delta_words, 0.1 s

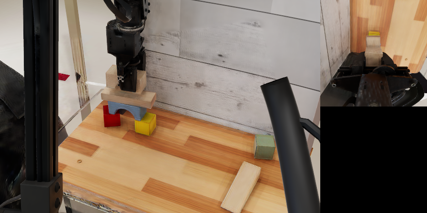R -46 383 579, -2 100 -1, -30 -1 -95, 29. Camera 487, 0 61 80, 100 0 0

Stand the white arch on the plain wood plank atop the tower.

R right 2 up 1 tipaway 0 close 29
